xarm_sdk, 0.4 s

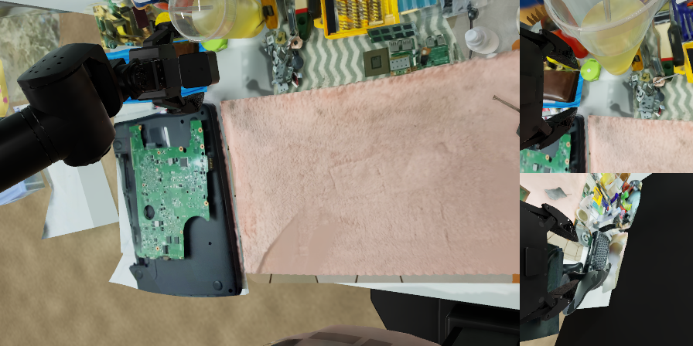R 379 -442 251, 76 32 -57, 39 -92 0, 92. L 383 429 8, 14 11 -98, -99 -4 -14, 92. Camera 314 -186 849, -12 51 -85, -2 -86 -51
right.set_servo_cartesian([378.6, -442.1, 251.1, 179.7, -55.2, 23.2])
right.set_gripper_position(850)
left.set_servo_cartesian([382.9, 428.6, 7.8, -171.6, 5.8, -87.0])
left.set_gripper_position(850)

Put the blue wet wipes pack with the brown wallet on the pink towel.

left.set_servo_cartesian([385.1, 432.4, 4.8, -174.6, 5.8, -87.4])
